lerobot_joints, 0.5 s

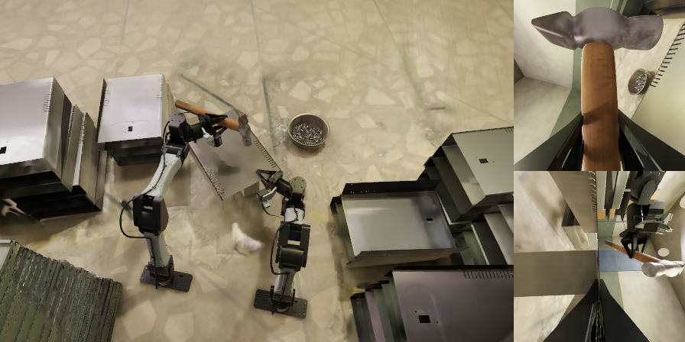R joints 3 102 53 52 -65 -87, 419 -58 235, 38 92 3, -1 -3 100, 3. L joints 0 108 99 6 53 73, 527 98 381, 61 -79 -3, -27 -17 -95, 39. Camera -258 -193 1364, 52 11 -85, 21 -98 0
{"right_j1.pos": 2.7, "right_j2.pos": 101.8, "right_j3.pos": 53.0, "right_j4.pos": 52.2, "right_j5.pos": -64.9, "right_j6.pos": -87.0, "right_grip.pos": 3, "left_j1.pos": 0.5, "left_j2.pos": 107.7, "left_j3.pos": 98.9, "left_j4.pos": 6.3, "left_j5.pos": 52.8, "left_j6.pos": 73.1, "left_grip.pos": 40}

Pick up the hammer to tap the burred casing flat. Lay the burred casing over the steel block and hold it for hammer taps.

{"right_j1.pos": 2.1, "right_j2.pos": 102.1, "right_j3.pos": 52.7, "right_j4.pos": 51.5, "right_j5.pos": -57.5, "right_j6.pos": -88.0, "right_grip.pos": 0, "left_j1.pos": 0.5, "left_j2.pos": 105.6, "left_j3.pos": 97.1, "left_j4.pos": 6.6, "left_j5.pos": 52.8, "left_j6.pos": 73.6, "left_grip.pos": 0}
